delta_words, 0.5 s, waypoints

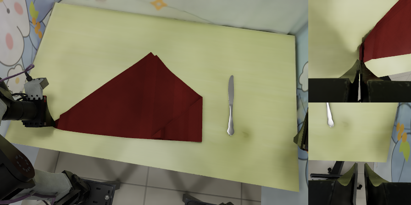R 373 582 93, 5 92 39, 99 0 -13, 11. L -353 772 178, 29 93 22, 96 -28 -7, 1. Camera 802, 0 95 31, 100 0 0

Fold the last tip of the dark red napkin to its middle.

R right 0 tipaway 0 close 1 L left 24 down 2 away 17 tipaway 1 cw 1 tipleft 8 close 1
